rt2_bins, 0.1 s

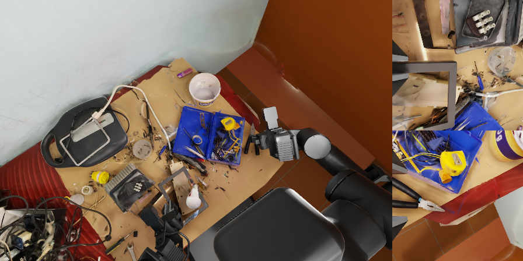R 281 -306 137, 41 -15 -90, -33 -95 0, 55. L 244 154 103, 57 -24 -79, -3 -96 27, 17. Camera 204 56 1033, 25 -17 -95, -55 -84 0

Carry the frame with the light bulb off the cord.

0 128 128 128 128 128 128 122 118 140 126 126 129 130 255
